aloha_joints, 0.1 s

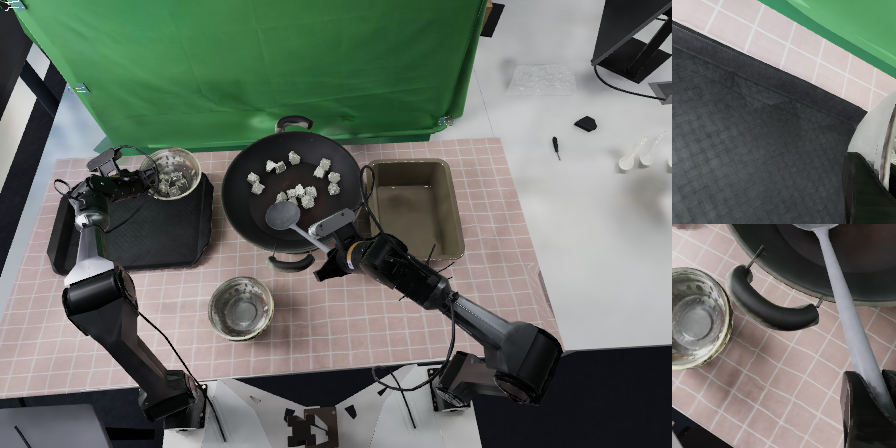R joints 50 75 -76 -7 64 22, 232 -58 256, 39 32 -86, 52 -85 -8, 15. L joints 20 114 -95 -30 42 12, 522 412 147, 64 -10 -76, 28 -89 35, 5. Camera -94 -42 1026, 46 -2 -89, -6 -100 -1
[0.348, 1.997, -1.659, -0.516, 0.729, 0.213, 0.05, 0.873, 1.317, -1.333, -0.117, 1.124, 0.382, 0.15]

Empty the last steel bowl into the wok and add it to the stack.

[0.219, 1.884, -1.724, -0.403, 0.781, 0.048, 0.00, 0.873, 1.317, -1.333, -0.117, 1.124, 0.382, 0.00]
